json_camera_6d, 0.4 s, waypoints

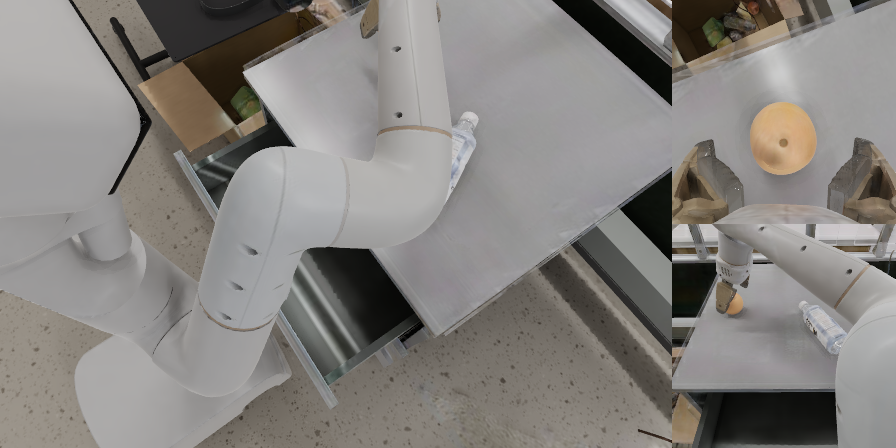R 117 -369 817, -1 2 100, 98 -21 1, 121. Camera 685, 0 -36 -93
{"arm": {"position": [0.117, -0.369, 0.817], "rotation": [-0.205, -0.979, 0.017, 0.979, -0.205, 0.011], "gripper": 0.121}}

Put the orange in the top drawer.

{"arm": {"position": [0.115, -0.369, 0.848], "rotation": [-0.201, -0.979, 0.039, 0.980, -0.201, 0.005], "gripper": 0.064}}
